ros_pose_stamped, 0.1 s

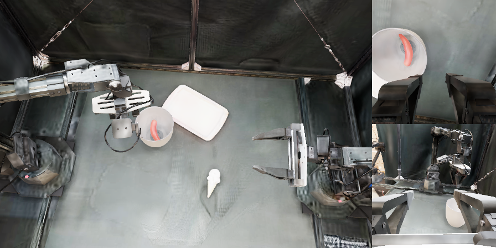R -3 -173 299, -2 100 3, 99 1 12, 61. L 125 180 186, 0 2 -100, -25 97 2, 32. Camera -254 -3 980, 42 1 -91, 7 -100 2
right_pose: {position: {x: -0.0027, y: -0.1731, z: 0.2991}, orientation: {x: -0.458, y: -0.524, z: -0.533, w: 0.482}}
right_gripper: {position: 0.0610}
left_pose: {position: {x: 0.1245, y: 0.1804, z: 0.1861}, orientation: {x: -0.126, y: 0.992, z: 0.012, w: 0.004}}
left_gripper: {position: 0.0318}

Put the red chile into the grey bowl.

right_pose: {position: {x: -0.0027, y: -0.1731, z: 0.2993}, orientation: {x: -0.458, y: -0.523, z: -0.533, w: 0.482}}
left_pose: {position: {x: 0.1222, y: 0.1795, z: 0.1874}, orientation: {x: -0.124, y: 0.992, z: 0.010, w: 0.003}}
left_gripper: {position: 0.0329}
